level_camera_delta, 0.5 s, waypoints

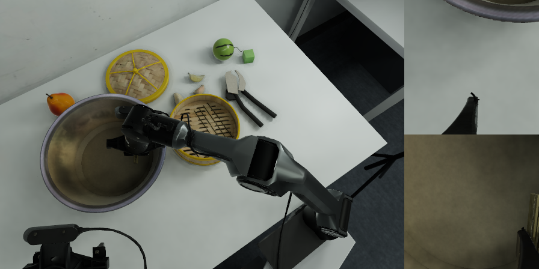R -180 701 213, -26 97 2, 96 25 9, 12. L -251 601 -38, -11 94 34, 99 9 7, 77. Camera 783, 1 94 35, 100 -1 0

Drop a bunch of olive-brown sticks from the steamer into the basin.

R500494502501500500488 L500500500499501500501
